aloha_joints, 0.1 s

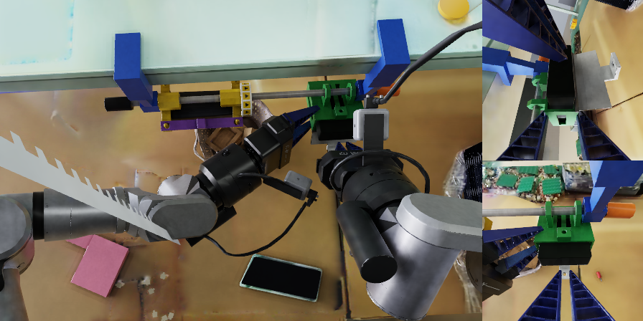R joints -76 -73 48 -136 -59 89 -11, 428 -177 324, 69 2 -73, 3 -100 0, 13. L joints -86 45 -95 -103 -43 34 37, 489 -131 302, 56 -82 -12, -26 -3 -97, 38. Camera 253 2 924, 24 0 -97, 0 -100 0
[-1.506, 0.787, -1.660, -1.796, -0.743, 0.593, 0.639, 0.37, -1.327, -1.274, 0.833, -2.382, -1.034, 1.556, -0.185, 0.12]

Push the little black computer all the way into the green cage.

[-1.506, 0.787, -1.660, -1.796, -0.743, 0.593, 0.639, 0.30, -1.327, -1.257, 0.841, -2.349, -1.020, 1.547, -0.204, 0.12]
